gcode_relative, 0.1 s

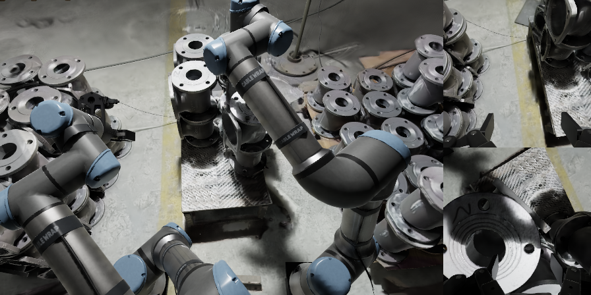R 571 -39 440, 0 0 -100, 37 93 0, 72. L 370 356 423, 48 0 -88, -1 -100 -1, 88. Camera -99 9 1069, 56 2 -83, 1 -100 -1

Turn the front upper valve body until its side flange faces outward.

T1 G91 G1 X-0.7 Y0.1 Z-6.6 A0.0 B0.0 C0.0 S72.2
T2 G91 G1 X0.0 Y0.0 Z0.0 A0.0 B0.0 C0.0 S87.6
